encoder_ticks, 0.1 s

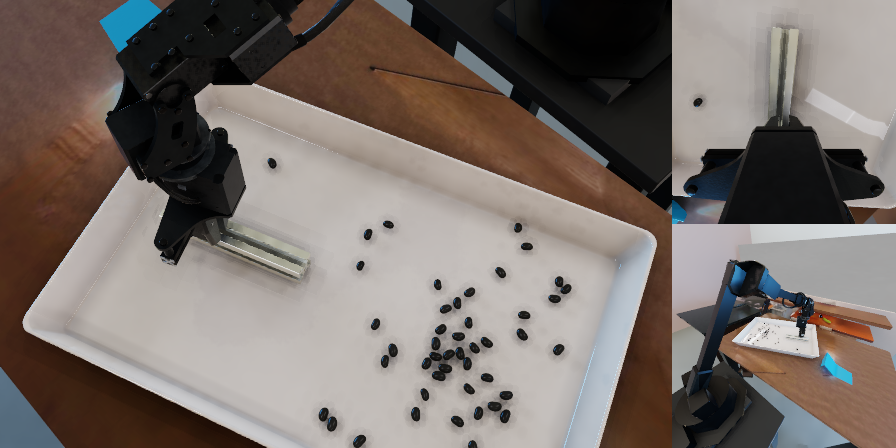R joints -8 35 -14 1 71 -127, 415 -52 35, -1 2 -100, 88 48 0, 8. Camera 516 209 533, -31 -35 -89, -74 67 0
1959,2441,1884,2059,2853,606,8

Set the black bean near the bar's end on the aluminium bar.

1950,2444,1873,2054,2865,607,3
